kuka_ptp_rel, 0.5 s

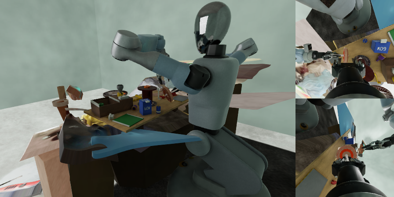R joints -32 -23 -23 133 -18 26 13, 346 -161 730, 46 78 -42, 23 35 91, 15. L joints 117 57 -117 -111 -13 -35 64, 354 -67 816, 8 -41 -91, 44 83 -34, 57. Camera -327 901 1052, 63 -72 -29, -75 -66 -1

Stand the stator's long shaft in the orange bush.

R: PTP_REL {A1 0.26, A2 1.36, A3 -1.90, A4 -1.03, A5 -4.96, A6 0.81, A7 4.39}
R: GRIP(0.2)
L: PTP_REL {A1 1.33, A2 0.01, A3 -1.42, A4 0.02, A5 0.00, A6 0.24, A7 1.21}
L: GRIP(56.3)
